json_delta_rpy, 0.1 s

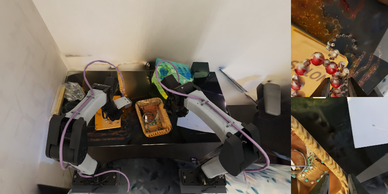R 281 -121 155, 22 -8 -97, -41 -91 -2, 20. L 274 166 92, 1 -16 -99, -77 -63 10, 18. Camera -89 30 893, 52 -1 -86, 0 -100 1

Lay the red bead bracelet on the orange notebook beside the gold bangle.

{"right": {"position": {"x": 0.7, "y": 7.6, "z": -5.9}, "rotation": {"roll": 0.3, "pitch": 0.5, "yaw": -1.6}, "grip": 0.21}, "left": {"position": {"x": 0.6, "y": 3.5, "z": -3.4}, "rotation": {"roll": 0.0, "pitch": -0.1, "yaw": 1.2}, "grip": 0.00}}
